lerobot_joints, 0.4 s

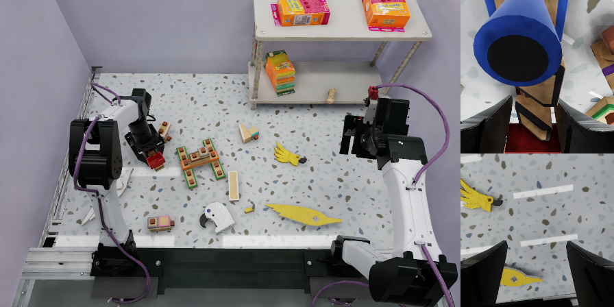R joints -5 63 66 -52 1 1, 271 -336 218, 64 -9 -76, -13 -99 0, 69. L joints -2 118 82 -54 0 -36, 344 272 16, -1 0 -100, 55 -83 -1, 50. Camera -170 15 961, 49 0 -87, 0 -100 1
{"right_j1.pos": -5.2, "right_j2.pos": 62.9, "right_j3.pos": 65.7, "right_j4.pos": -52.3, "right_j5.pos": 0.9, "right_j6.pos": 1.1, "right_grip.pos": 80, "left_j1.pos": -2.2, "left_j2.pos": 117.7, "left_j3.pos": 81.7, "left_j4.pos": -54.4, "left_j5.pos": -0.3, "left_j6.pos": -35.5, "left_grip.pos": 58}

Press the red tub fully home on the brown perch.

{"right_j1.pos": -5.2, "right_j2.pos": 62.9, "right_j3.pos": 65.7, "right_j4.pos": -52.3, "right_j5.pos": 0.9, "right_j6.pos": 1.1, "right_grip.pos": 81, "left_j1.pos": -2.1, "left_j2.pos": 117.7, "left_j3.pos": 82.0, "left_j4.pos": -54.3, "left_j5.pos": -0.3, "left_j6.pos": -35.4, "left_grip.pos": 70}
